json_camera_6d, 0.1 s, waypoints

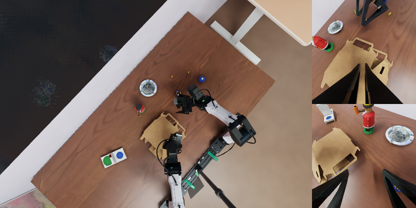R 132 17 1252, -71 23 66, -8 -97 24, 76. L 99 196 1205, 7 -61 79, 95 28 13, 10. Camera 1345, -1 -13 -99
{"right": {"position": [0.132, 0.017, 1.252], "rotation": [-0.696, -0.117, -0.708, -0.084, -0.966, 0.243], "gripper": 0.076}, "left": {"position": [0.099, 0.196, 1.205], "rotation": [0.307, -0.741, -0.597, 0.949, 0.285, 0.134], "gripper": 0.010}}

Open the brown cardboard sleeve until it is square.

{"right": {"position": [0.102, 0.035, 1.240], "rotation": [-0.699, -0.026, -0.715, -0.198, -0.953, 0.228], "gripper": 0.083}, "left": {"position": [0.099, 0.235, 1.200], "rotation": [0.367, -0.710, -0.601, 0.924, 0.356, 0.142], "gripper": 0.009}}
